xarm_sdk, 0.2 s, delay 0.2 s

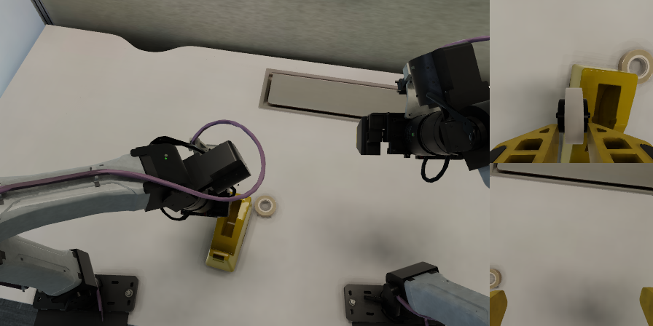R 227 -258 263, 49 1 -87, 2 -100 0, 94. L 166 60 111, 30 -15 -94, -9 -99 12, 20. Camera -113 -14 792, 47 2 -88, 4 -100 0
right.set_servo_cartesian([227.3, -257.7, 262.6, 179.9, -29.6, 1.1])
right.set_gripper_position(850)
left.set_servo_cartesian([166.4, 60.2, 111.0, 172.5, -18.3, -3.0])
left.set_gripper_position(176)

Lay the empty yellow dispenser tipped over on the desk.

right.set_servo_cartesian([206.3, -204.1, 244.8, 180.0, -35.2, -6.3])
left.set_servo_cartesian([184.1, 81.9, 121.3, 159.2, -19.2, 10.8])
left.set_gripper_position(144)
